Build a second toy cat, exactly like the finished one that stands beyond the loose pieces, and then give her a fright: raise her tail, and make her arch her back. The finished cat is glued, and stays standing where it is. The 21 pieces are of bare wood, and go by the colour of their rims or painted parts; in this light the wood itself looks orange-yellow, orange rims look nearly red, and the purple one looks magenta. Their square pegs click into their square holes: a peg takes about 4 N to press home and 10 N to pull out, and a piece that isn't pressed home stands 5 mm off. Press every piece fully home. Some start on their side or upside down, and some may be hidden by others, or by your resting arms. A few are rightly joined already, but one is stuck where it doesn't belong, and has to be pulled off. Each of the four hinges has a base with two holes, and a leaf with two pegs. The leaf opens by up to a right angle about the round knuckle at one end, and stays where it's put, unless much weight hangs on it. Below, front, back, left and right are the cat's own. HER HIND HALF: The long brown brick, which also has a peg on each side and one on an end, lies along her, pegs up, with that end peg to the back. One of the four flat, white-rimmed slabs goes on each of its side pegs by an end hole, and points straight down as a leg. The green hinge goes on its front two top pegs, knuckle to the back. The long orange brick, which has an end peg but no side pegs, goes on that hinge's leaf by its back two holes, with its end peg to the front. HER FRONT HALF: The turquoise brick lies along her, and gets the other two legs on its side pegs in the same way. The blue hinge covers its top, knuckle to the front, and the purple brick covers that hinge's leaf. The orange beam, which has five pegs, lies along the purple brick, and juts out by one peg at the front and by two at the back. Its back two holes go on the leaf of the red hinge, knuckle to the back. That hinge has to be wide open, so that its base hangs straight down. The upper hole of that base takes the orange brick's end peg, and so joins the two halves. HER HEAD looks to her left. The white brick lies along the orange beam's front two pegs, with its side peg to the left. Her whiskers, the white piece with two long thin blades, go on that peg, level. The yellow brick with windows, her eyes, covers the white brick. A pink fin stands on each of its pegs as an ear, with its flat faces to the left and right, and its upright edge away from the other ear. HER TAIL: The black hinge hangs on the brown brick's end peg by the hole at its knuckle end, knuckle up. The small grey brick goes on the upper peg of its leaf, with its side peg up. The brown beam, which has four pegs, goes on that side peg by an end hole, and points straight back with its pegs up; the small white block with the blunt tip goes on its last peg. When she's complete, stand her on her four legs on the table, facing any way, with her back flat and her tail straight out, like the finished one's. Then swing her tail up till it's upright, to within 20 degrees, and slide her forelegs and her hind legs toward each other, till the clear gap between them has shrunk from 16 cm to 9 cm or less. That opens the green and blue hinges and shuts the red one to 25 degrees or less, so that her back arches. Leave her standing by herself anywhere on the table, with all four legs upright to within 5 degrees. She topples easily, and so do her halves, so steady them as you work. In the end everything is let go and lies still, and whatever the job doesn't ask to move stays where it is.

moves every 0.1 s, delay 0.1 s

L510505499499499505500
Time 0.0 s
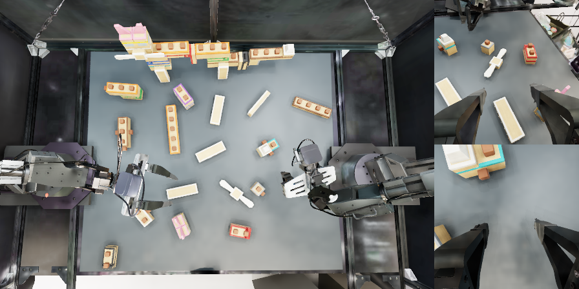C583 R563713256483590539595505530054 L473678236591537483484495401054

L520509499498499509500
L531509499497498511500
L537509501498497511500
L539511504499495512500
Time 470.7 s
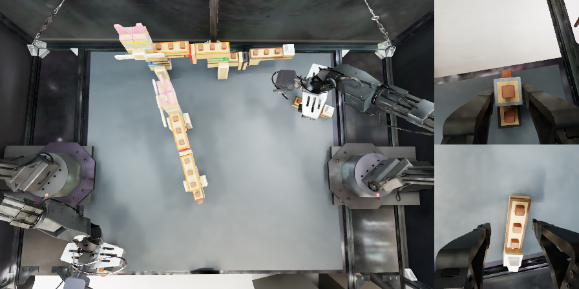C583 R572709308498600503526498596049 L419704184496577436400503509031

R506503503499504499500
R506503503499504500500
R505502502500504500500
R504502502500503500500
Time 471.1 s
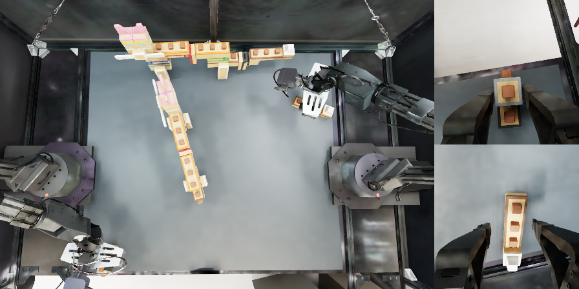C583 R573710309499600502530498595049 L419704184496577436400503509031

R504503501500503500500
R505504502500504499500
R506504501499504499500
R506504502499503499500
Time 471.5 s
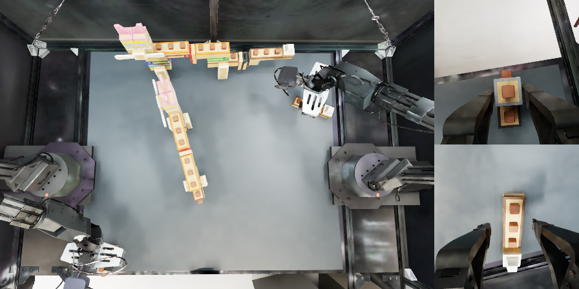C583 R573710309499600503532498595049 L419704184496577436400503509031

R506504502500504499500
R506503502500504500500
R506503501500503500500
R506504500499503499500
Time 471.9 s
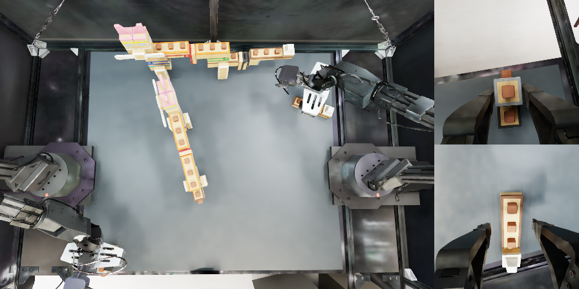C583 R574711310500600503535498594049 L419704184496577436400503509031

R505503500
R504502499
R503501500
R503501500
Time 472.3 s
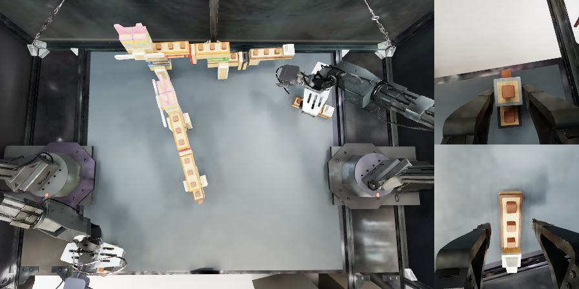C583 R575711310500600502536498593049 L419704184496577436400503509031

R503501501
R503501500
R502501500
hold
hold
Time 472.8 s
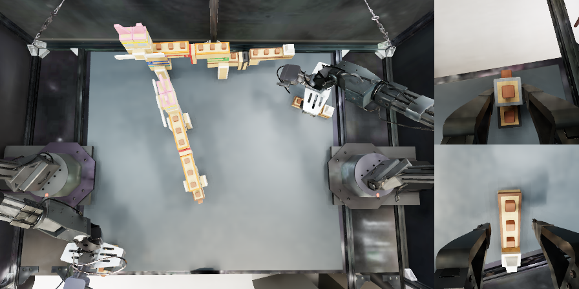C583 R576712310500600502537498593049 L419704184496577436400503509031

hold
L503491498499499499490
L505483497499499498490
L511474494497498496490
L514471493496499495490
L520471492496497493490
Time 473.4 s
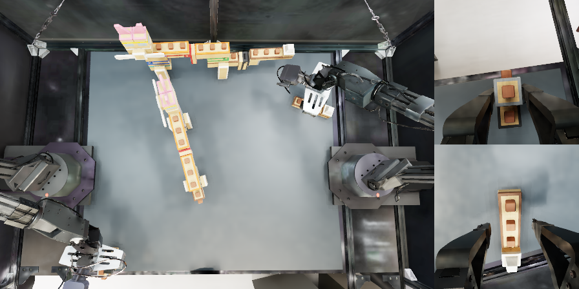C583 R576712310500600502537498593049 L422699183499576435400505507031

L526470492496495492490
L533472492496492491490
L538473493496490491490
L533479495496491493490
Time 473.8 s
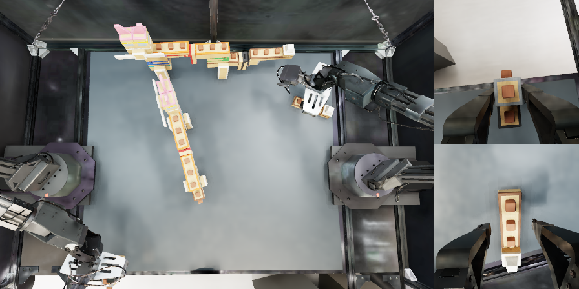C583 R576712310501600502537498593049 L429691179509573432401514501031

L535481497497491493490
L539482498497489493490
L541484499497488493490
L543485501497487493490
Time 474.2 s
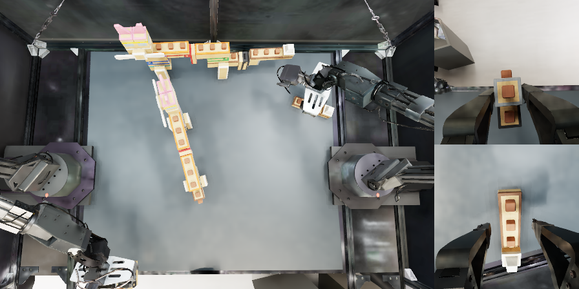C583 R576712310501600502537498593049 L441686178523569432403522490031

L544486502497486494490
L546486503497486494490
L546486505497486493490
L546486506497485493490
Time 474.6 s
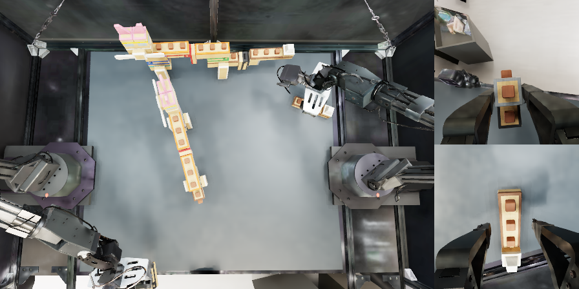C583 R576712310501600502537498593049 L454683177537566434407528476031

L547486508497485493490
L533488506498490495490
L533488508498489495490
L536487510498488494490
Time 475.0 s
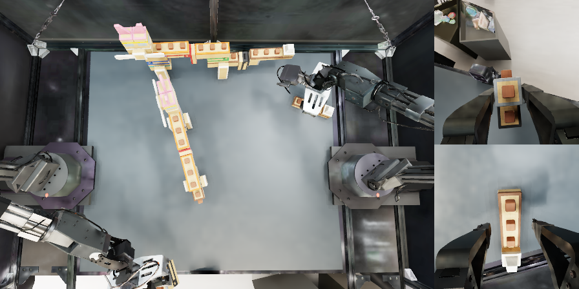C583 R576712310501600502537498593049 L467680179550562440414533462031

L543486513498486493490
L532488510498489495490
L531487512498489495490
L535487513498488494490
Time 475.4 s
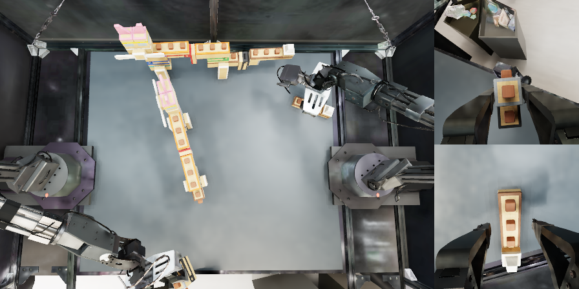C583 R576712310501600502537498593049 L478679181561558446421538451031

L542485517498486493490
L530487513498490495490
L529486515498489495490
L533485518498488493490
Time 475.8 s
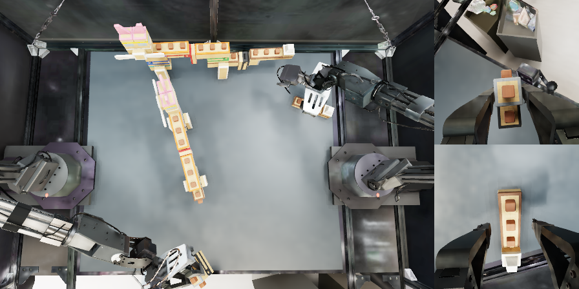C583 R576712310501600502537498593049 L489677184570554454430540441031

L539484521498486492490
L540483525498484492490
L539483526498484492490
L537483526498485492490
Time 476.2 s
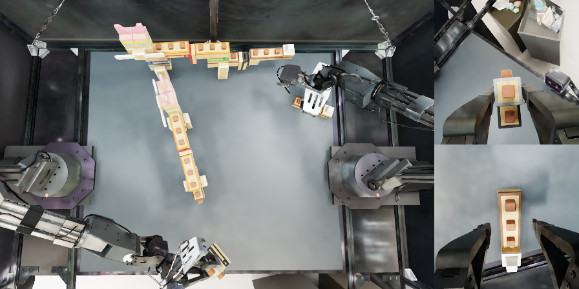C583 R576712310501600502537498593049 L501675190580549466443544430031

L536482527498485492490
L536482530499484492490
L533481529498485492490
L532481531498485492490
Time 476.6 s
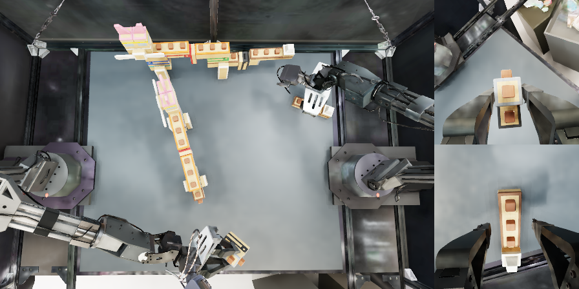C583 R576712310501600502537498593049 L513673198588543480460546421031

L531481533498484491490
L528481532499485492490
L527481533499485491490
L526481535499484491490
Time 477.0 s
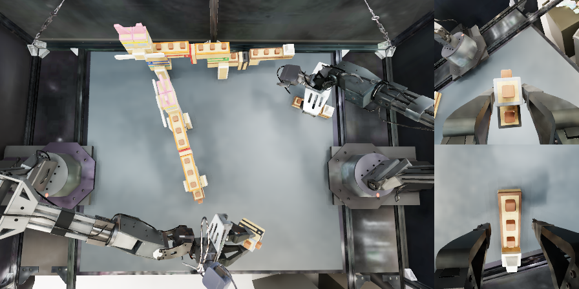C583 R576712310501600502537498593049 L523671207593537496477548415031

L524481534499485492490
L522481536499485491490
L521481538499484491490
L519480535499485491490
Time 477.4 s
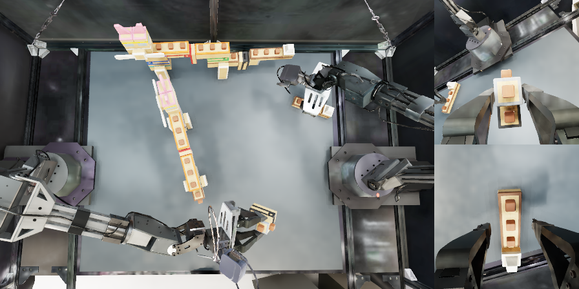C583 R576712310501600502537498593049 L531669217595530512496548413031

L517481536499485491490
L516480540499483491490
L513481535499485492490
L511481537500485491490
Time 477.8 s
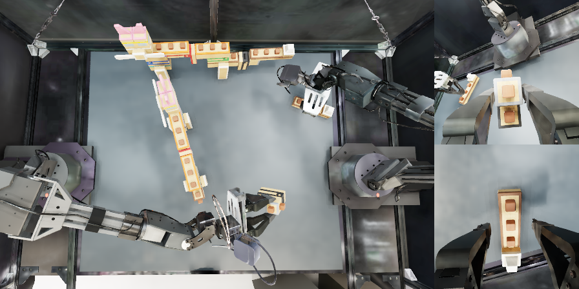C583 R576712310501600502537498593049 L537668227593524527513548413031

L511480541500484490490
L509481535500486491490
L507482538500485491490
L505481541500483490490
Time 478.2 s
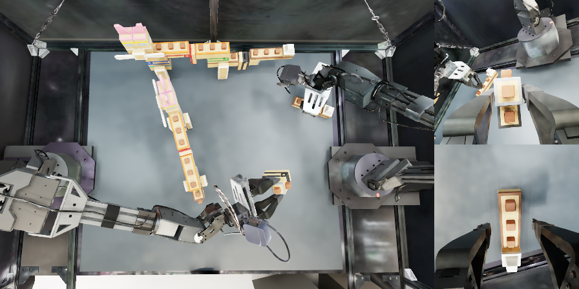C583 R576712310501600502537498593049 L542668240588518545533547418031

L503482533500486491490
L501483536501485491490
L500482539501483490490
L500482532501486491490
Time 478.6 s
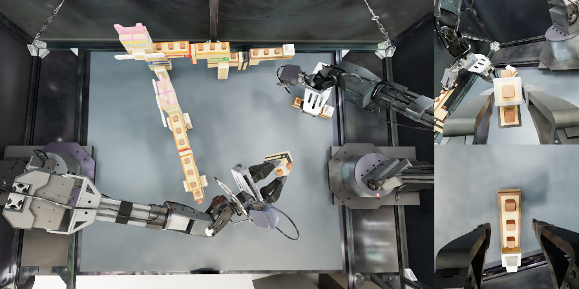C583 R576712310501600502537498593049 L544667249580512558548545424031

L497483536501485491490
L495483539501483490490
L495483531501487492490
L492484533501485491490
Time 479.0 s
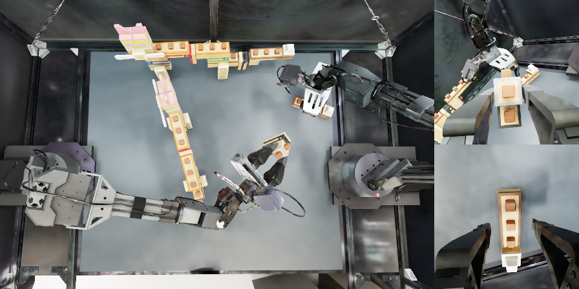C583 R576712310501600502537498593049 L544668262567506574566542437031

L490484536501483490490
L486486540502480489490
L484486542503479489490
L482487539503480489490
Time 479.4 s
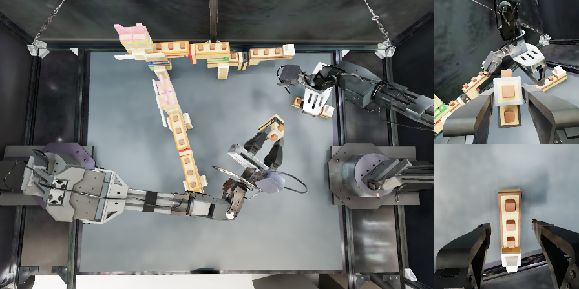C583 R576712310501600502537498593049 L541669274551501586580537453031

L483487533503483490490
L488485521502488492490
L489485516502490493490
L489485514502491493490
